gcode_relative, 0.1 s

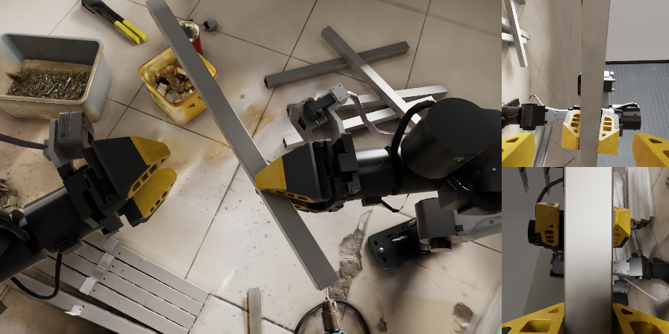R 111 -84 335, 26 97 -2, 9 -4 -100, 22. L 170 18 339, 23 -97 -7, -3 -8 100, 59. Camera 0 -12 683, 36 -17 -92, -36 -93 3

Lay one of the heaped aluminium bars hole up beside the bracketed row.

T1 G91 G1 X-0.5 Y1.7 Z19.8 A6.0 B1.4 C-0.3 S0.0
T2 G91 G1 X-0.5 Y-3.3 Z12.1 A-6.1 B-1.3 C-0.2 S58.7
